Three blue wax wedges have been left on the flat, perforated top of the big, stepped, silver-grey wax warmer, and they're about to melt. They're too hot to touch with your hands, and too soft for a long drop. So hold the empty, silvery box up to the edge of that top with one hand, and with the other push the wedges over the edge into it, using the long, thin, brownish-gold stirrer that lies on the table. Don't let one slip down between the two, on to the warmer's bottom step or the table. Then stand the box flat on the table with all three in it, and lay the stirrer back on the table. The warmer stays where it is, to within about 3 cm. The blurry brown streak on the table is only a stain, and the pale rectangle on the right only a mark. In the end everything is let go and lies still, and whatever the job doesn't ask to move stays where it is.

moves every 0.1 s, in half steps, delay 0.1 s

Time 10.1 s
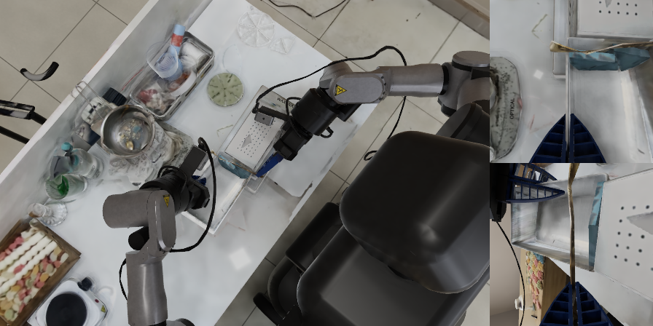C580 R510760289438550440519584550003e618712328 L473766283533588533585488448002e463705196

R565506600522504488497 L488514480513498492498e496488458
R568506605528504485497 L483518473515494491498e500488447
R570508603531502482497 L482524467517494493498
R572508603531502482497 L483526464517490493498
R572508603531504482497 L481522463515486495498
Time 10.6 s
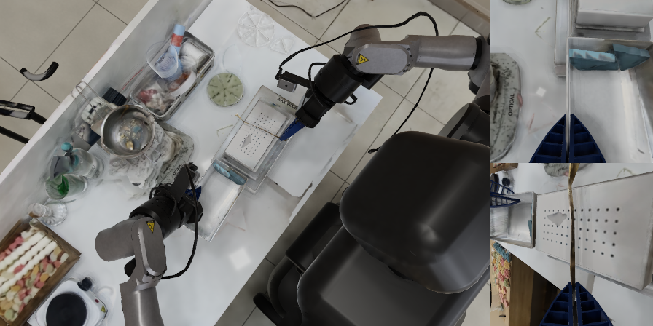C580 R527762314444570455531567567003e628698334 L469771278537580547586490450002e465705185

R573514598531504482497 L482524467516486497498
R574518592531504482497e531452500 L486528470514486497498
R575530586531504482497e529462495 L489538476510488498498
R577538575531504482497 L492544481508492499498
R579550565529504482497 L496548491504496499498
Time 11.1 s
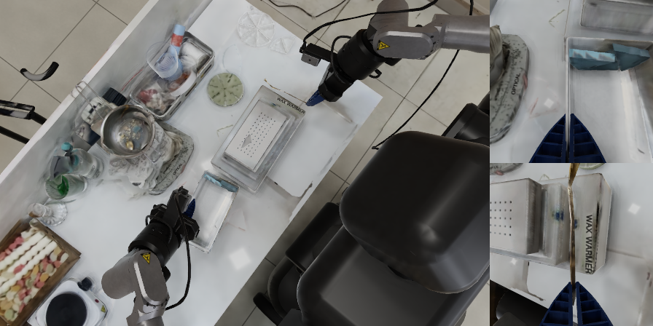C580 R545769337456587480542540582003e635687335 L466779271532573560590495457002e471709175

R582558556529504482497 L499552496
R583568550529504482497 L502550500
R585576539529504480497 L504546499
R584580533527504481497 L502534500
R578580528525502483497 L502528500
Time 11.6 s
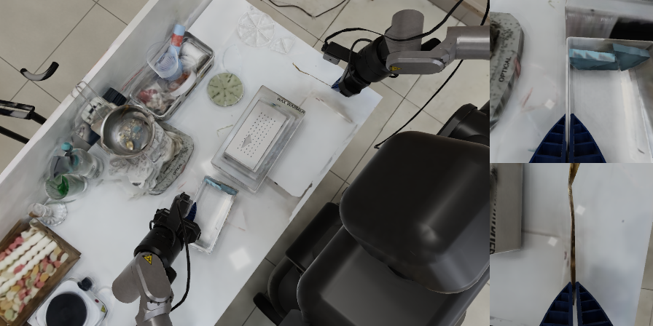C580 R563784351469595506547511587003e640685331 L465790271532573560591495458002e474714177

R550576517514504489497e509552464 L502518502
R523570502e498558470 L502514502
R506548499 L502510502
R500528502 L502508502
R498512502 L502504502
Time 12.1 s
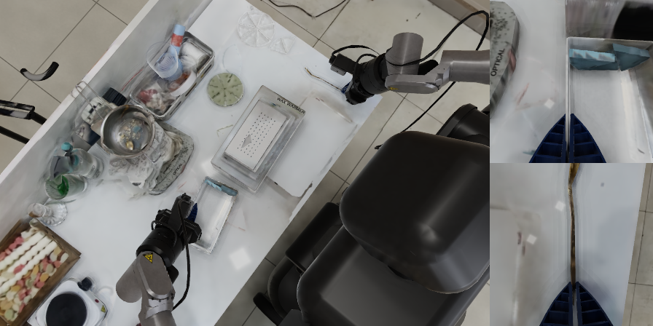C580 R572800354475596514549500587003e641695325 L465794271532573560591495458002e475716178

R498504502
hold
hold
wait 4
R502502500500500500517 L500500500500500500522
R500502500500500500517 L500500500500500500522
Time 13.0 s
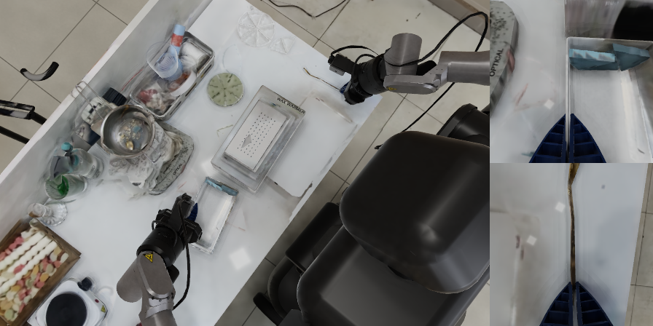C580 R572800354474596515549500587005e641696324 L466794271532573560591495458005e475716178

R504488497500500500518 L497484496500500500520
R507474497500500500508 L496468491500500500507
R513450495500500500515 L492446481500500500513
R517434495500500500512 L491432475500500500511
R517434495502500500515 L490432478500500502513
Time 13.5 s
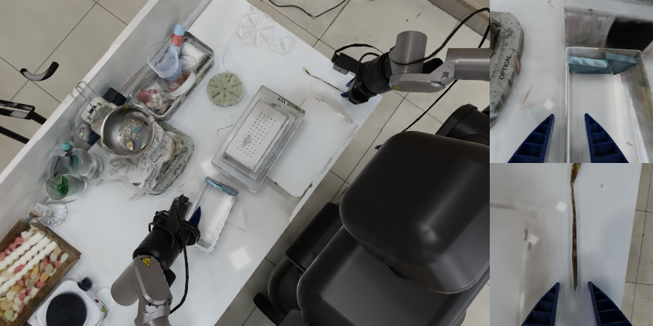C580 R574792352474596514549501587035e644690325 L465784268532573560591494458036e474712174

R515442495502498500510 L490440479500500502508
R509468496500498500506 L495468487498500500505
R502488502 L497492494
R498496502
R498496502
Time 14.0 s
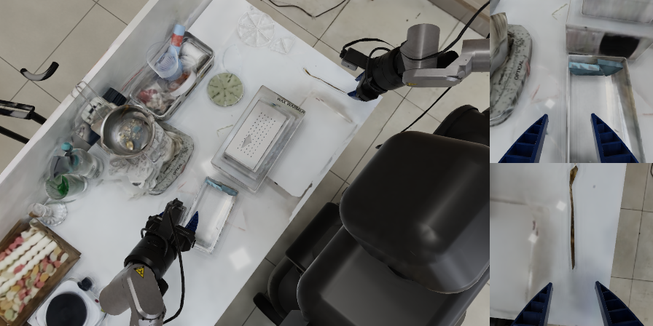C580 R576786351474596514549501587044e646681326 L463776266532573560591495459044e472706170

R498496502e503506495
R498496502
hold
hold
hold
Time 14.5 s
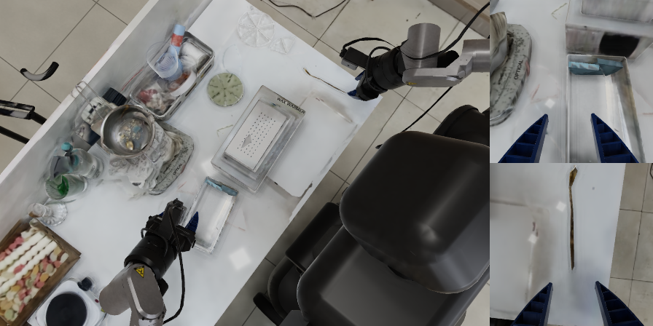C580 R576785352474596514549500587044e647682325 L463777266532573560591495458044e472706170

hold
hold
hold
hold
hold
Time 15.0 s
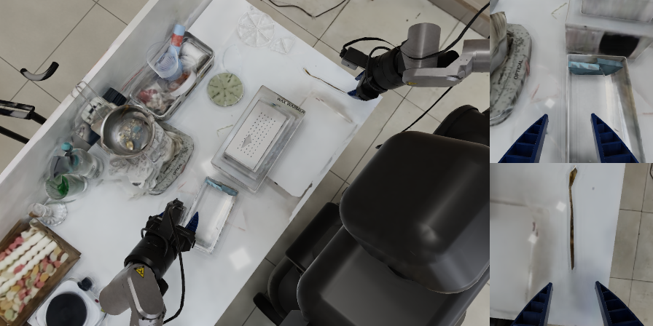C580 R576785352474596514549500587044e647682325 L463777266532573560591495458044e472706170

hold
hold
hold
hold
hold
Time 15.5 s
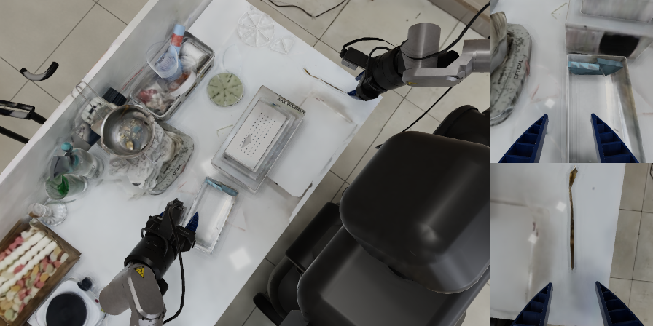C580 R576785352474596514549500587044e647682325 L463777266532573560591495458044e472706170

done
